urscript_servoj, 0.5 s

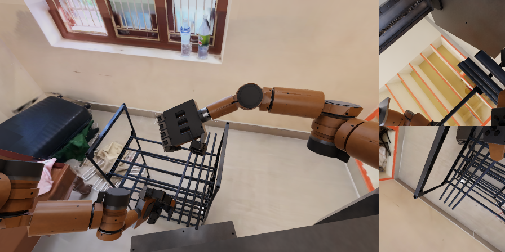R joints 152 -78 25 62 -76 30 -73, 490 -41 355, 16 -31 -94, -56 -81 17, 45, tips -95 -76 147, -100 -120 151, -76 -139 151, -37 -90 43, -19 -109 35. L joints -116 -94 -15 52 15 -44 13, 355 26 81, -33 -94 1, 0 -1 -100, 10, tips -98 83 140, -86 100 142, -55 105 133, -37 90 43, -18 109 36. Torso joints 512. Base. Head -8 50. Camera 97 -6 947, 64 -9 -76, -14 -99 0
servoj([2.6604, -1.3593, 0.4340, 1.0744, -1.3326, 0.5261, -1.2703]) # right
rq_move(178) # right
set_thumb([-0.095, -0.076, 0.147]) # right
set_index([-0.100, -0.120, 0.151]) # right
set_middle([-0.076, -0.139, 0.151]) # right
set_ring([-0.037, -0.090, 0.043]) # right
set_little([-0.019, -0.109, 0.035]) # right
servoj([-2.0207, -1.6444, -0.2654, 0.9160, 0.2698, -0.7613, 0.2208]) # left
rq_move(239) # left
set_thumb([-0.098, 0.083, 0.140]) # left
set_index([-0.086, 0.100, 0.142]) # left
set_middle([-0.055, 0.105, 0.133]) # left
set_ring([-0.037, 0.090, 0.043]) # left
set_little([-0.018, 0.109, 0.036]) # left
set_torso([0.512])
set_base([0.000, 0.000, 0.0000])
set_head([-0.1381, 0.8694])

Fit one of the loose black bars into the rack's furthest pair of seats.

rq_move(180) # right
set_index([-0.100, -0.120, 0.150]) # right
set_middle([-0.077, -0.139, 0.150]) # right
set_ring([-0.037, -0.090, 0.042]) # right
servoj([-2.0025, -1.6497, -0.2538, 0.9345, 0.3602, -0.7946, 0.1691]) # left
rq_move(241) # left
set_thumb([-0.098, 0.082, 0.140]) # left
set_base([0.000, 0.000, 0.0001])
set_head([-0.1382, 0.8680])
